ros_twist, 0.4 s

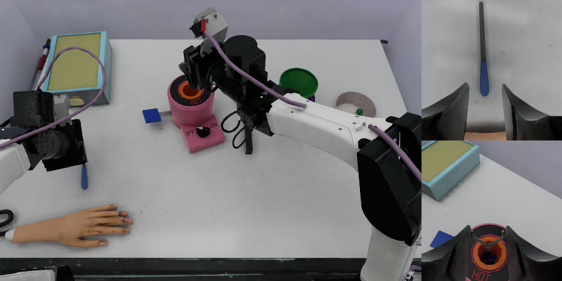R 472 58 218, 76 64 -14, 64 -76 1, 37. L 297 334 72, 49 9 -87, 21 -98 2, 36. Camera -35 16 727, 51 -1 -86, -1 -100 1

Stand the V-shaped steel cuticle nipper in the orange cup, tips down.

right_twist: {linear: {x: 0.000, y: 0.000, z: -0.005}, angular: {x: 0.00, y: 0.01, z: 0.00}}
right_gripper: {position: 0.000}
left_twist: {linear: {x: 0.001, y: 0.001, z: 0.000}, angular: {x: 0.01, y: 0.00, z: 0.00}}
left_gripper: {position: 0.037}
